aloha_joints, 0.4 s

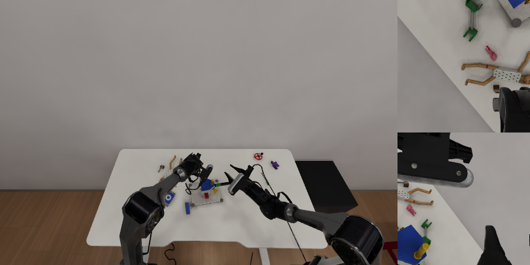R joints 37 90 -35 3 -41 -40, 356 -48 312, 80 55 -23, 57 -59 57, 35. L joints -32 110 -83 26 51 74, 416 132 227, 42 11 -90, -79 53 -31, 10. Camera -49 76 1019, 67 2 -75, 1 -100 -2
[-0.559, 1.912, -1.444, 0.454, 0.886, 1.296, 0.10, 0.642, 1.573, -0.619, 0.061, -0.707, -0.690, 0.35]

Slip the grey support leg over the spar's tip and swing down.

[-0.411, 2.076, -1.722, -0.371, 0.906, 1.367, 0.00, 0.623, 1.690, -0.635, 0.063, -0.784, -0.756, 0.36]
